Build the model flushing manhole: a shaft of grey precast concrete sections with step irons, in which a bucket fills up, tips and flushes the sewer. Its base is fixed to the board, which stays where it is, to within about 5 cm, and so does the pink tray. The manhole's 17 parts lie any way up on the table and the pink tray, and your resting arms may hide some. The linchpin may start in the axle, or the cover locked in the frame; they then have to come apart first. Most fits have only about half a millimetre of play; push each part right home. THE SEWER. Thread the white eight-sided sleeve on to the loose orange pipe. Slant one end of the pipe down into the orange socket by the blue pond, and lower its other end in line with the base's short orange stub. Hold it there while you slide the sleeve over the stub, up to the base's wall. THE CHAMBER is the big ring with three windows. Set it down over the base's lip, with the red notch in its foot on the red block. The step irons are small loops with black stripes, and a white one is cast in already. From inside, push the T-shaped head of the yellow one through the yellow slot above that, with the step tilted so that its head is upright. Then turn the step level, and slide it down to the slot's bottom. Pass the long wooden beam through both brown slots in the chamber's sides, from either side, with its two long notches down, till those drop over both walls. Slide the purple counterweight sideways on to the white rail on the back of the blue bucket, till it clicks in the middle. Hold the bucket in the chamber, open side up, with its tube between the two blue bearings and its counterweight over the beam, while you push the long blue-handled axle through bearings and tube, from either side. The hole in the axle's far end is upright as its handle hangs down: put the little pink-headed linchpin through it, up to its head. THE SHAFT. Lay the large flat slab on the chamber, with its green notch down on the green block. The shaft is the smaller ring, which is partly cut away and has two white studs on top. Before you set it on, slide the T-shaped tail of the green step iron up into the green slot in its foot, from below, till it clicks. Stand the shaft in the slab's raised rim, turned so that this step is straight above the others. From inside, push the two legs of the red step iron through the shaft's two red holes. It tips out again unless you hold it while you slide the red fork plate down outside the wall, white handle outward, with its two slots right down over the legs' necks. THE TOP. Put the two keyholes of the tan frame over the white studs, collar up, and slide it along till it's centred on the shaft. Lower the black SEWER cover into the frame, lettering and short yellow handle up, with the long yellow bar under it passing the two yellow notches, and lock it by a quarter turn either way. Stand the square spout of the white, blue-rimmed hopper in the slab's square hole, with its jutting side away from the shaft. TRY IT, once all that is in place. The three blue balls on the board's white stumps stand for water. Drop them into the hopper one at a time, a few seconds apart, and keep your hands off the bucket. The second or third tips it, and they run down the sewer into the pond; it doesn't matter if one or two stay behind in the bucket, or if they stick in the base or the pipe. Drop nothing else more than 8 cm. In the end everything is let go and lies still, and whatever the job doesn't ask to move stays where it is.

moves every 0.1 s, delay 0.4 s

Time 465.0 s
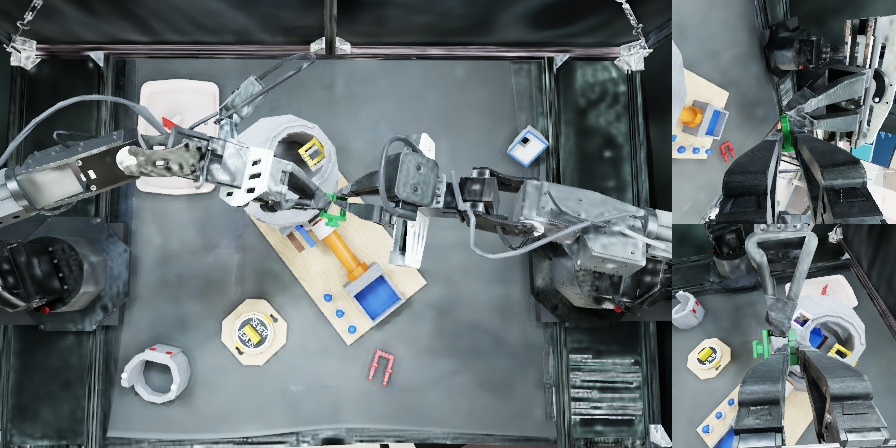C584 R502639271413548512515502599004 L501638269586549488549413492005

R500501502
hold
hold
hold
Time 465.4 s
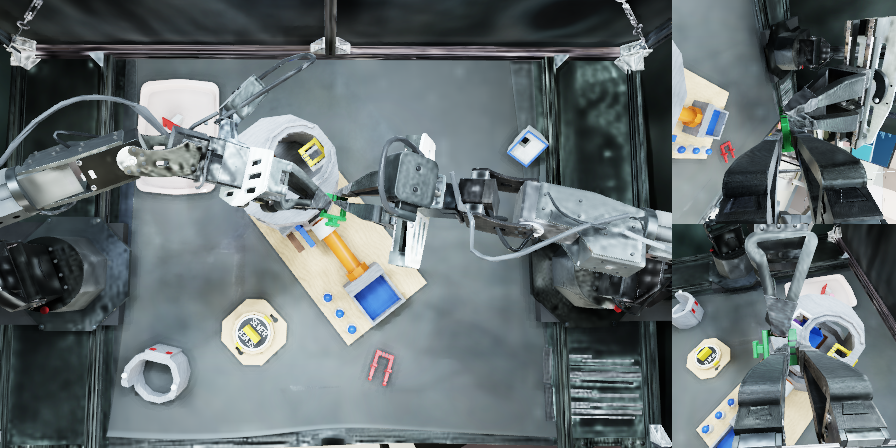C584 R502639271413549512516502599004 L501638269586549488549413492005

hold
R500501502
hold
R500501503
R500501502
R500501502
R500501502
hold
R500501502
R500501502 L499499500500500500516
L499499500500500500516
R500500502 L500499500501500500512
R499496503 L501504497
R499496503 L501505496
R499497502 L501503496
R499497501 L501504496
R499498500 L497501498
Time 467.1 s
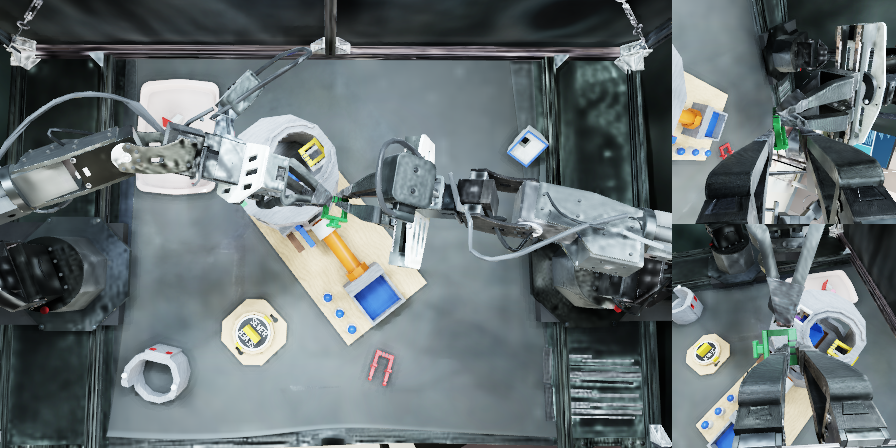C584 R503641271414550512515502599004 L500637271587549490548413491020

R500498500 L492499499
R500498501 L488496501
L486495502
L486497504
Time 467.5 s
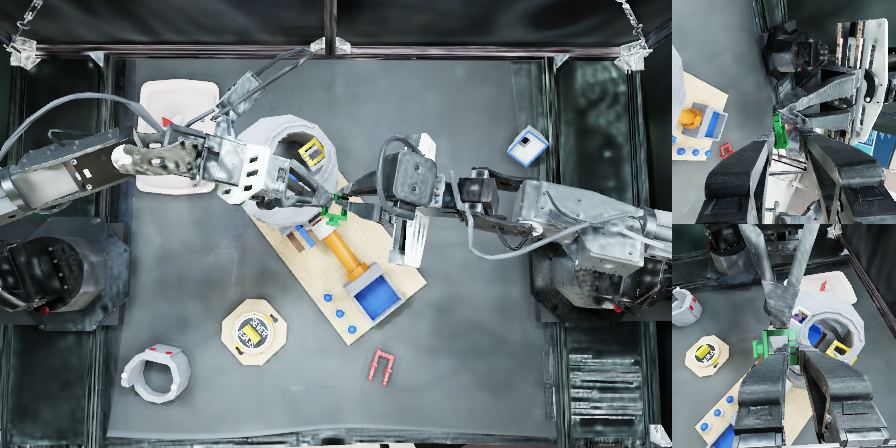C584 R503640272414550513516502599004 L500637270587549489548413491020

L487499504
L490500503
L491501503
L491501503
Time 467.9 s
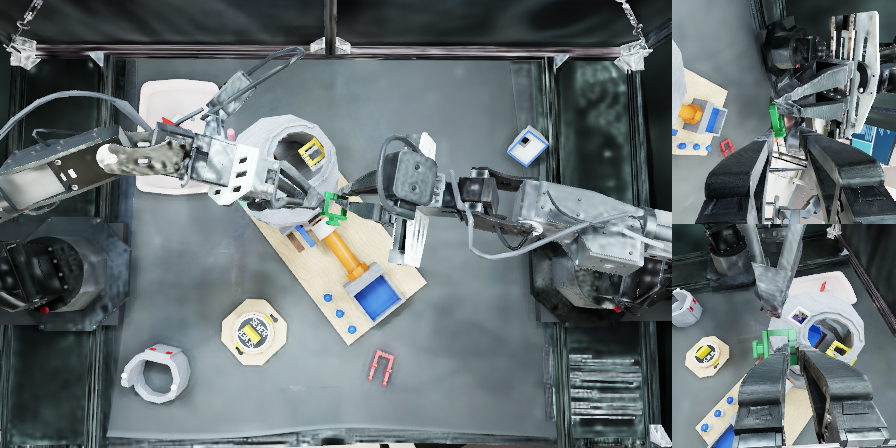C584 R503640272414550513516503599004 L497634270587549488548413490020

L490501503
L491502503
L494503503
L496503502
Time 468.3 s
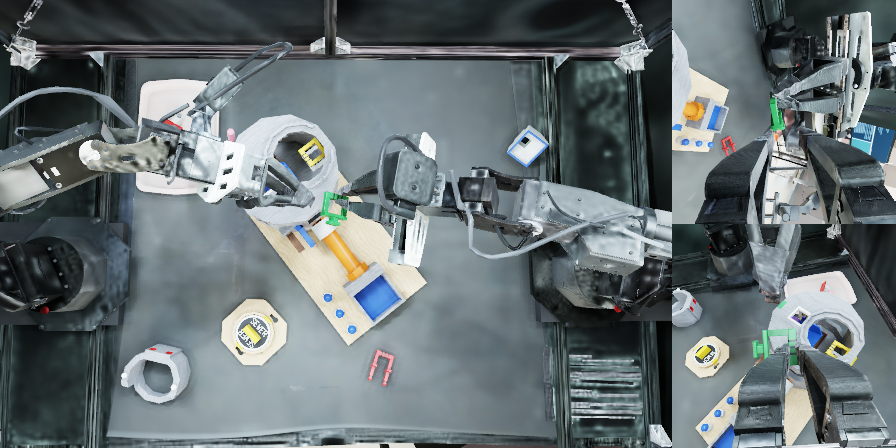C584 R503640272414550513516503599004 L494632270587549488548413490020

L497504502
L498505502
L498505503
L498505502
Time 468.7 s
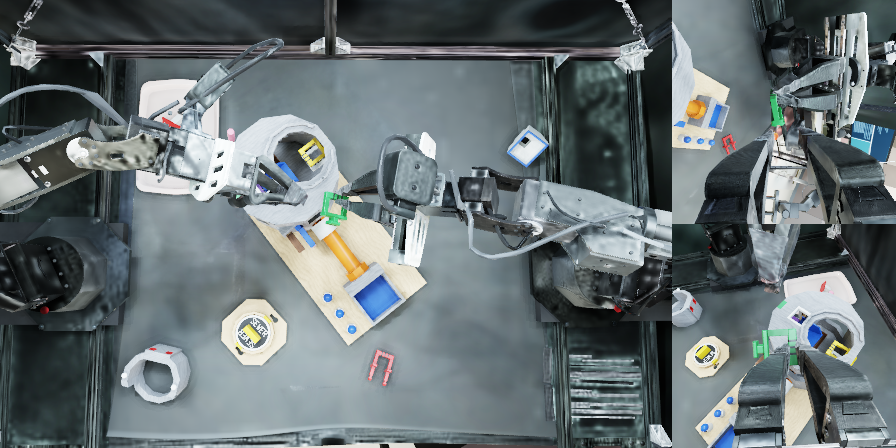C584 R503640272414550513516503599004 L493632270587549488548413490020

L498503502
L499502501
hold
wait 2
R510495501 L500506489503505502500
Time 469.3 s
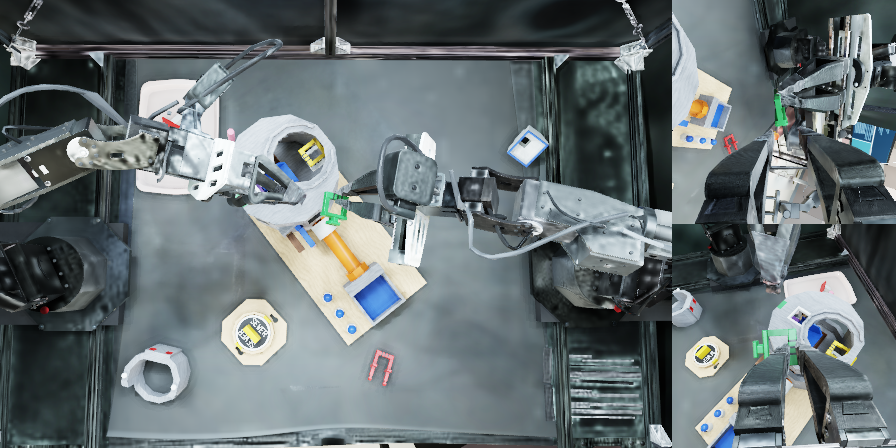C584 R503640272414550513516503599004 L492633271586549489549413491020

R519491502500501499496 L500513478506510504500
R536485503 L498525457512520507500
R549485502 L496533441517528508500
R559486499 L490539433519533509500
R564489495498501498496 L484542432521536510500
R563495490498500497496 L478543434521537510512
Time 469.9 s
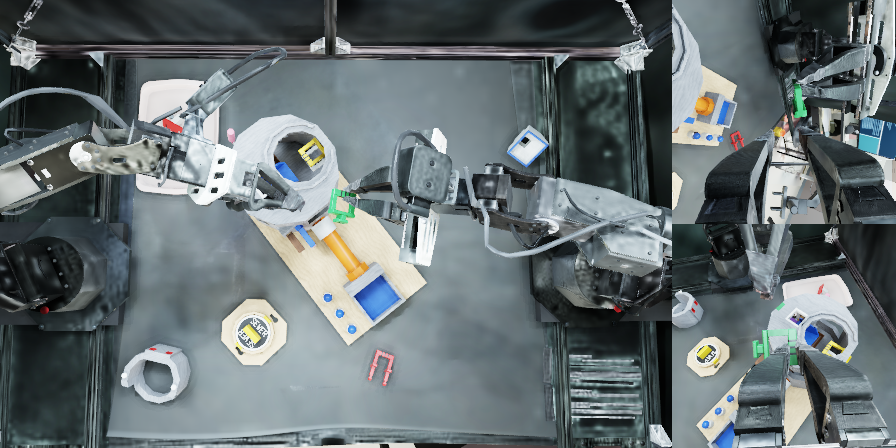C584 R508635273414549513516502599004 L491636265583554484550416480020

R559500487498499497496 L473544436522539509512
R546505487499499497496 L467543441522541507506
R535509489499499497496 L464541444522542507500
R517512493498499497496 L460539451522541506500
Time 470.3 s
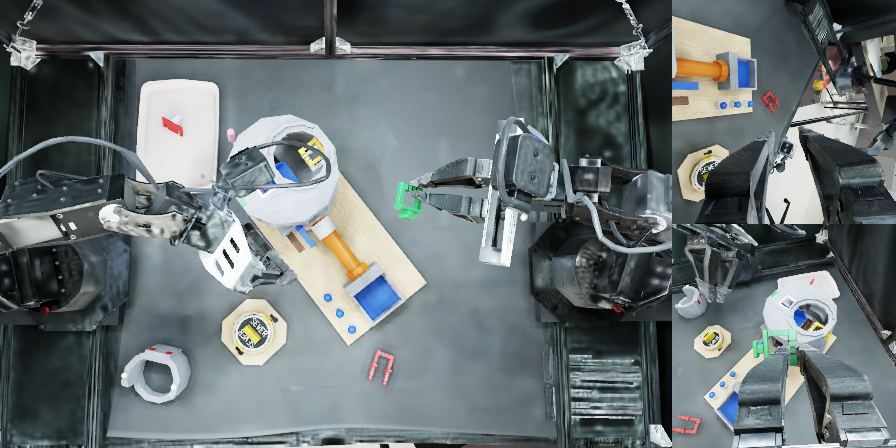C584 R530626272413547514517502598004 L487649242566568468542431441025

R506514498498500496496 L457538455522542505500
R499514500498500496496 L455535462521543504500
R498514501498500496496 L454534467521543504500
R497514500497500496496 L455532473520542504500
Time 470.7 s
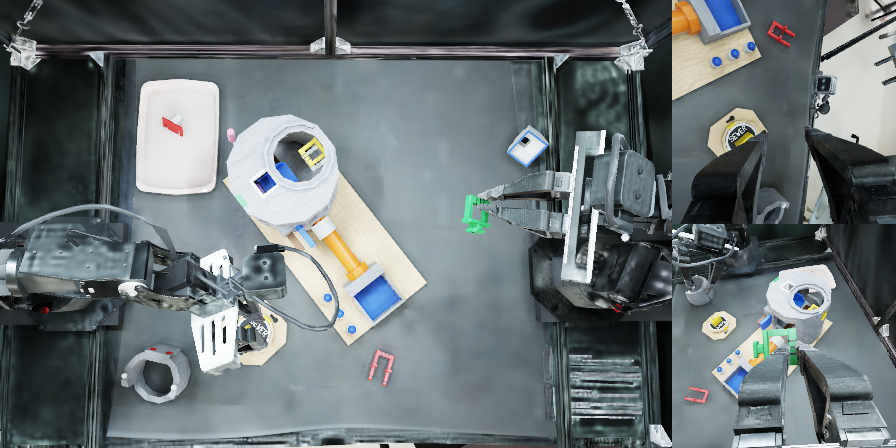C584 R544623268412546514516501599004 L475663222542582461509454412031

R497514500497500497496 L455530477520543503500
R497511500498500497496 L456528484520543503500
R498507500 L456526488520543503500
R499504500 L460526493519542502500
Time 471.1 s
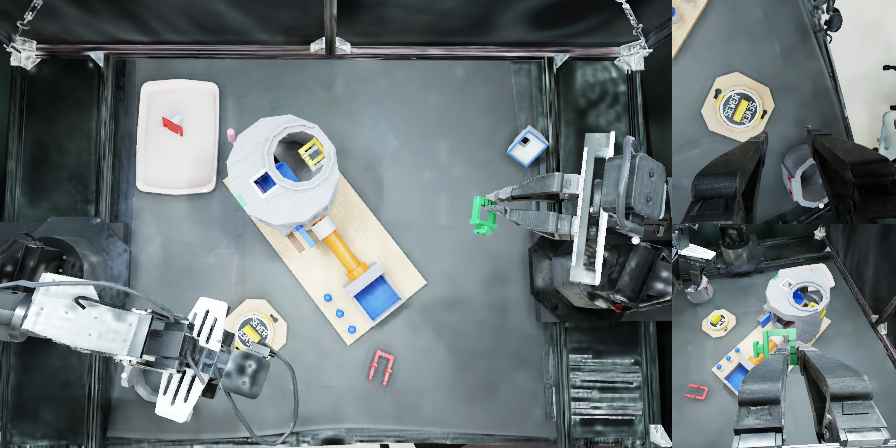C584 R545624268413547514516501599004 L459674210519593468462477410031

L462527495518541502500
L471526498515533502500
L478525500512526502500
L488516502507515501500
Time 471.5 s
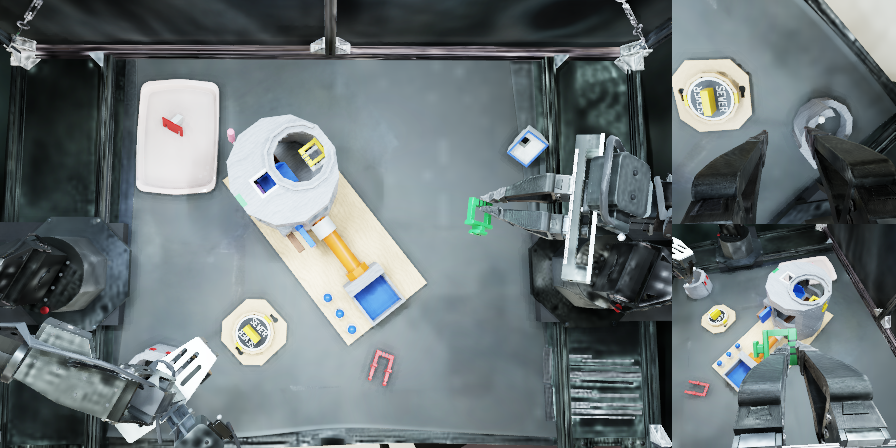C584 R544627268414550513517502599004 L444683206505599485421494439031

L494509501503507501500
L497504500
L498504500
L498504500
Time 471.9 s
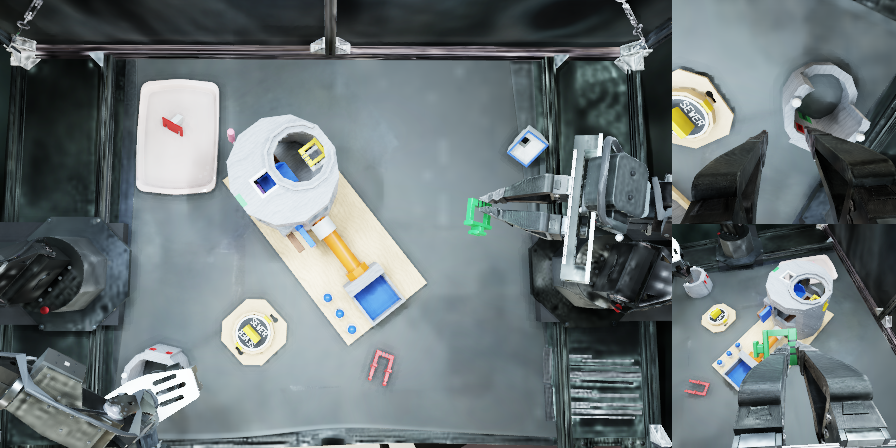C584 R544627268414550513517502599004 L436690205501600498405500467031

L498503500
L498502500
L498501500
hold
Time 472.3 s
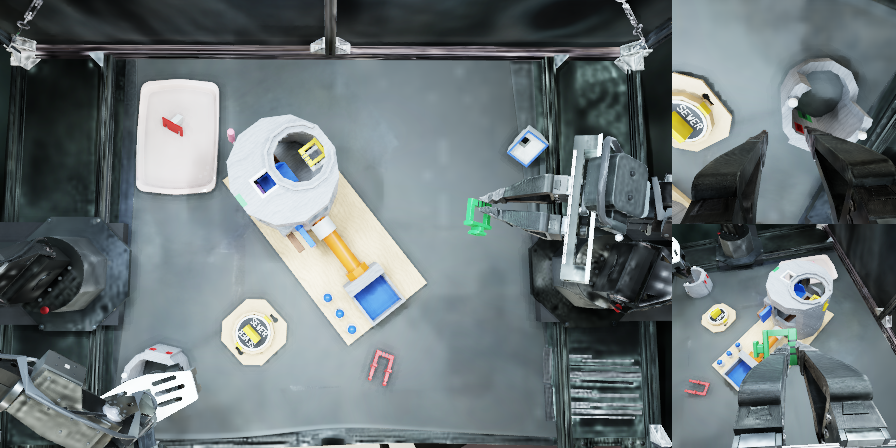C584 R544627268414550513517502599004 L436691205500600499405500469031

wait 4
L500506500
L500511500
L500515499
L501515499
L500513499
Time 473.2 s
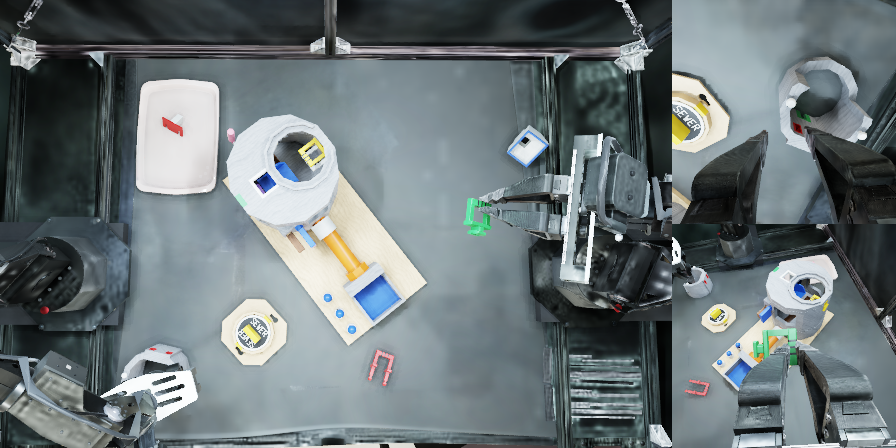C584 R544627268414550513517502599004 L436692205500600499405500469031

L500511500501499499500
L500507500
L500506500
L500507501
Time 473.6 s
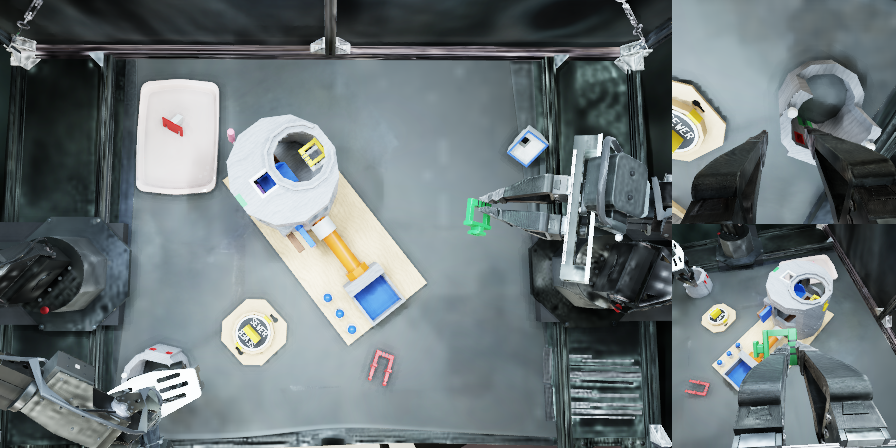C584 R544627268414550513517502599004 L436696205500600499405499469031

L500508500
L501508500
L500506500
L500503500
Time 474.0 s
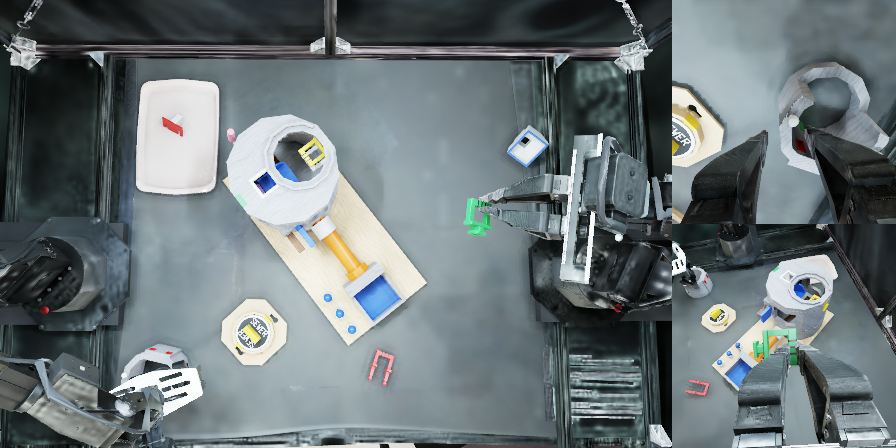C584 R544627268414550513517502599004 L436699205500600500405500470031

hold
hold
hold
L500500501500500500469
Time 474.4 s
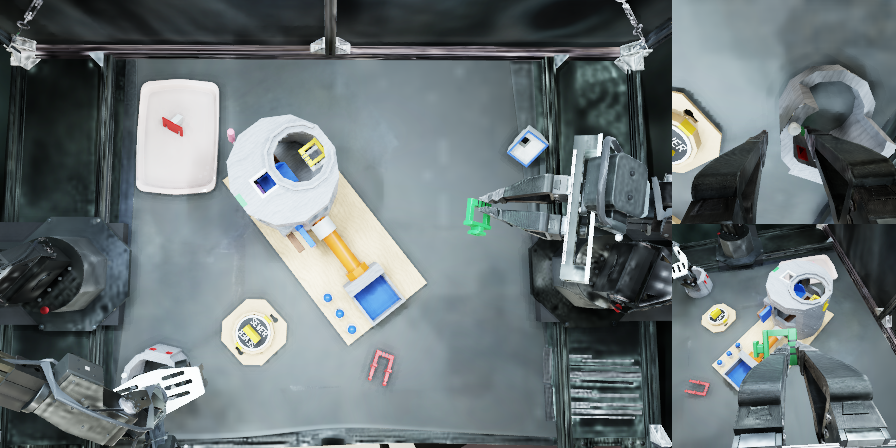C584 R544627268414550513517502599004 L436701205500600500405500470031

L500500501500500500469
L501500500500500500482
L500500500500500500491
L500500500500500500491
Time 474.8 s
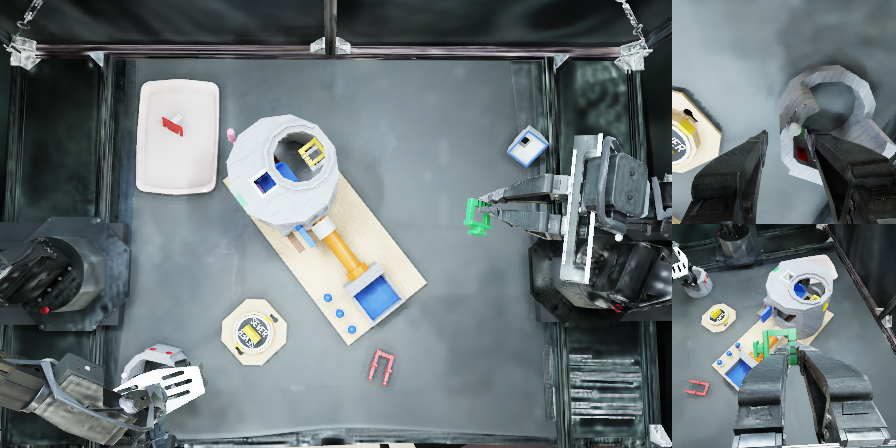C584 R544627268414550513517502599004 L436701205500600500405500469018

L501500500500500500491
L500500500
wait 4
R497506497493501499496 L501496500
R495513494486502497496 L501493500
R491524488474504494496 L509478500497496499491
R489531484465506492496 L519464498494493496491
R488533481460507491496 L543458501487485491491
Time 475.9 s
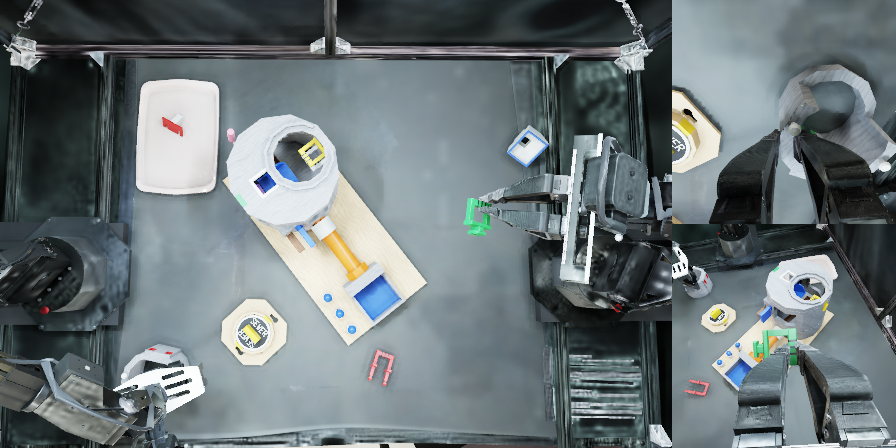C584 R544627268414550513517504598004 L436701205500600500405500469010

R489532480458508490496 L562459505482479488491
R489527480457510490496 L572459514481476485491
R490525480457510489496 L573457521482475483491
R490520480458510489496 L569455528484477482491
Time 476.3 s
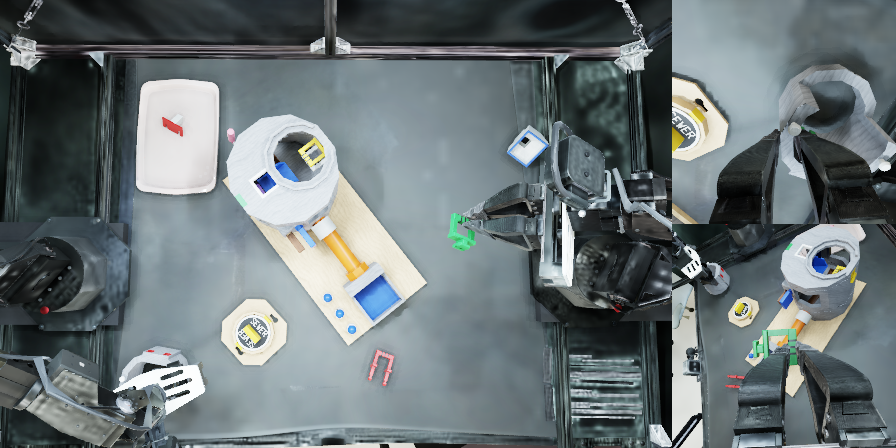C584 R540636262420560497525539589004 L440693205503600495407501462010

R491517481458511488496 L565453534486478482491
R490512482458511488496 L560450540488479481491
R490509483458511488496 L556449545489479480491
R490506486459511488496 L551447550491480480491
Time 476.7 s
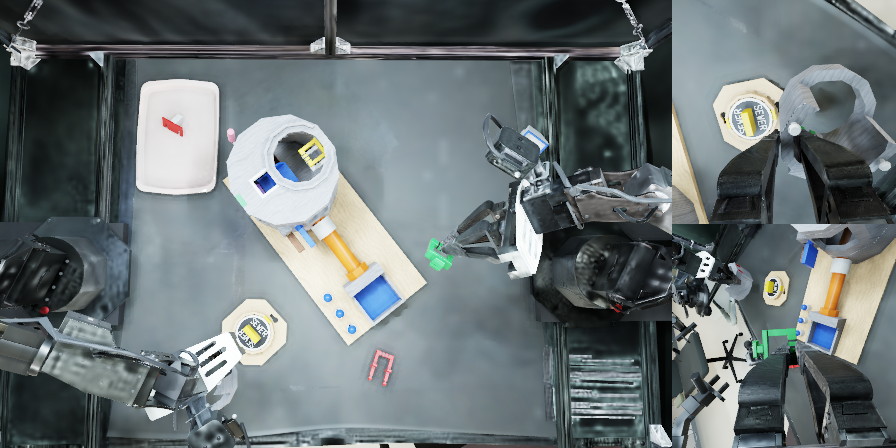C584 R536645255427563474543573553004 L464681213523595479423505436010

R490503489459511488496 L547446554492480480491
R489500492459511488496 L540445558494481480491
R488498494458512488496 L535443561495481480491
R488495498458511488496 L529442563497481480491
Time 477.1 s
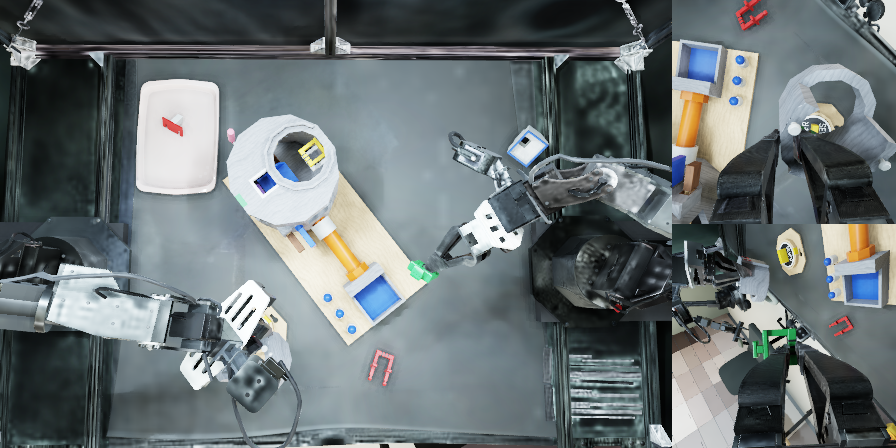C584 R532649248431556454561579504004 L482668228547585477443509418010

R487493501458511489496 L524442565498481480491
R487492506458511489496 L517442565499482480491
R486490509458511489496 L512443564500483481491
R487490514458511490496 L510452553500486484491
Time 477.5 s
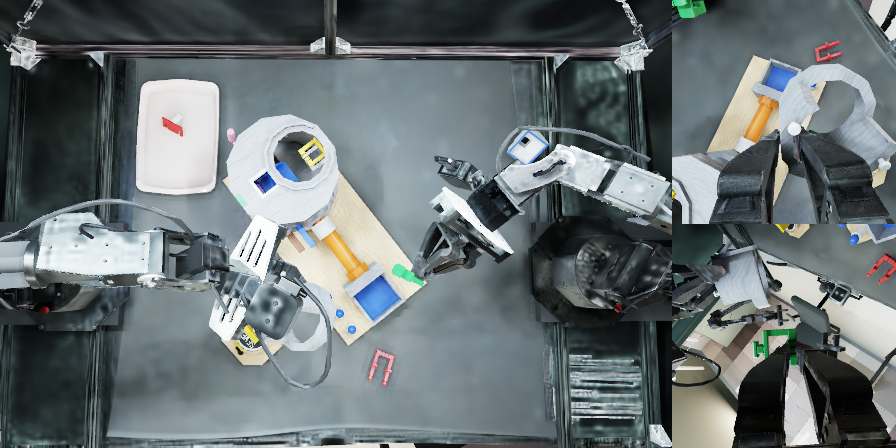C584 R527650246431540439571557458004 L494653249567573486466513407010

R487490518458511491496 L510461542501489487491
R487490524457511492496 L507472524501494491491
R487491527457511492496 L505482511501497494491
R485490531458511493496 L503488504500499496491
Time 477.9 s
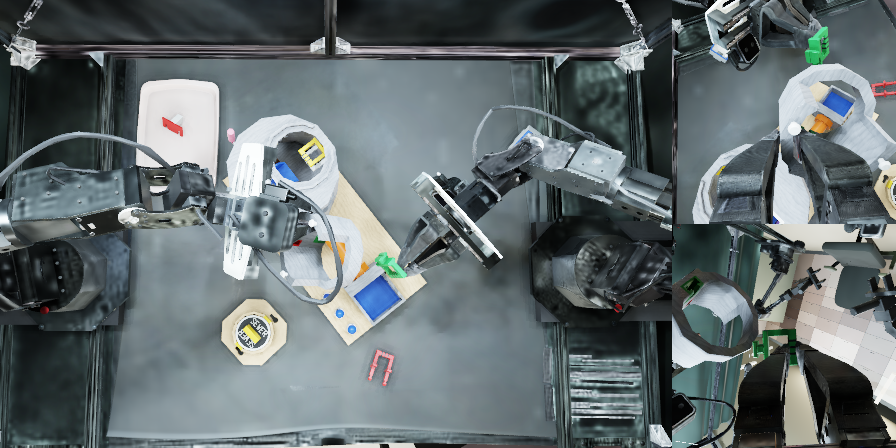C584 R521648250426516435567509426004 L499638272581559502490517402010

R484489534460510495496 L503488503500499497491
R485489529467508497496 L502489503501499497491
R487486525475507499496 L502489503501499497491
R492486515487504502496 L502492502
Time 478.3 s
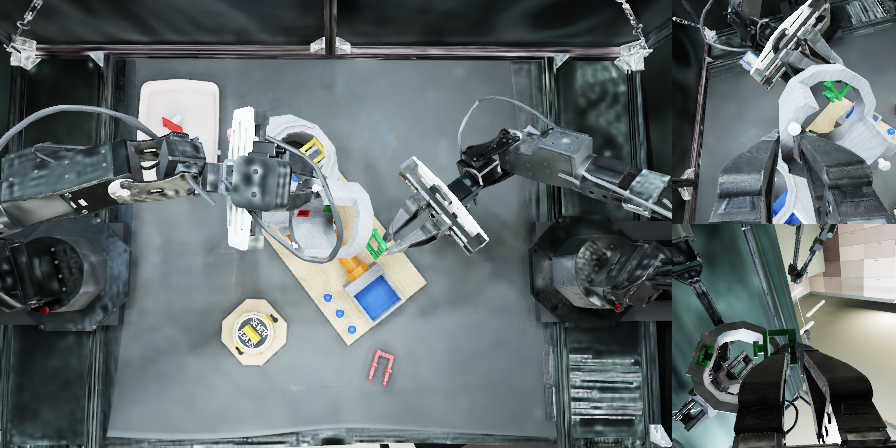C584 R516646258419496442556466424004 L500635276583555505494517402010

R497488507495502503496 L501494502
R500489502498500503496 L500496501
R501489500499499503496 L500496501
R501489501500500503496 L500497500
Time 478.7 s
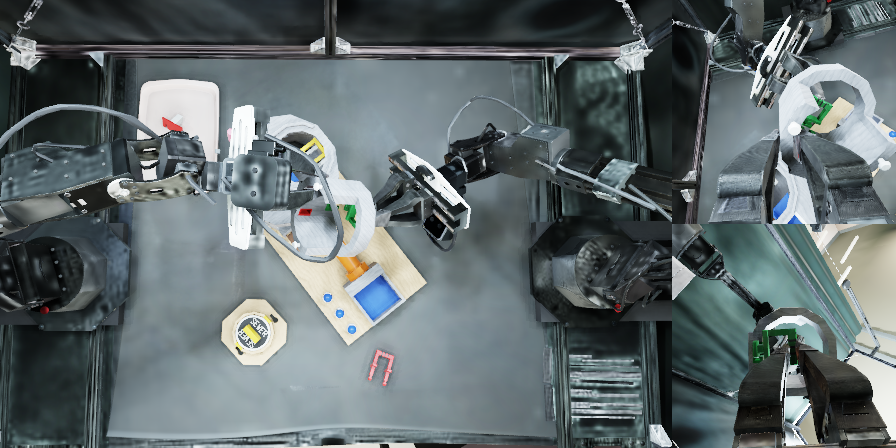C584 R510646267413484453546440435004 L500634276584554505494518402010

R501490500 L500498500
R501492500
R501493499
R502494499
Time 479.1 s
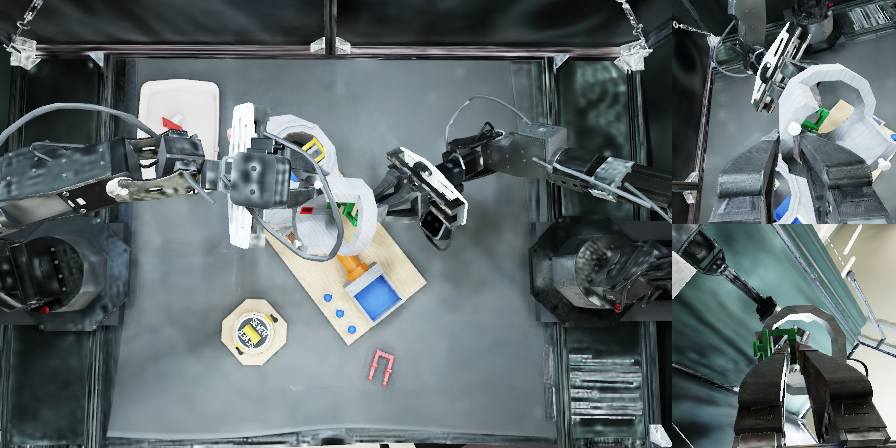C584 R510645268413483454546439436004 L500633276584553505495518402010

R501496499
R501498500
hold
hold
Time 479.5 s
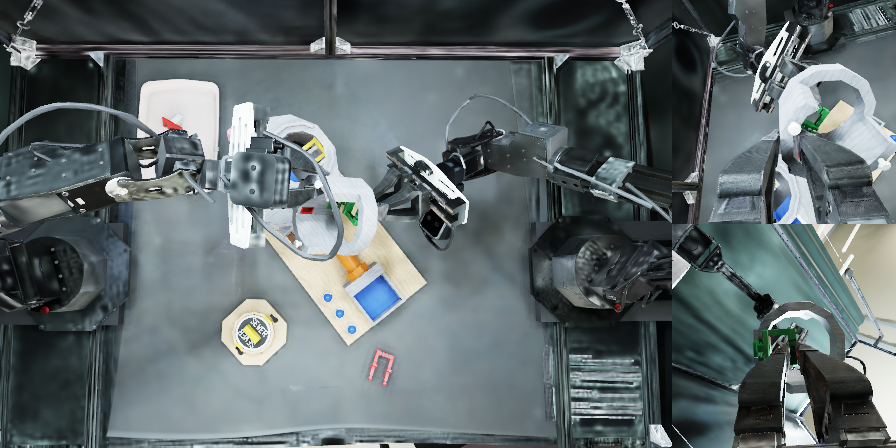C584 R510644268413482454547440436004 L500633276584553506495518402010

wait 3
R499498500499500500496
R498496500498501499496
R498496500
R499497500
hold
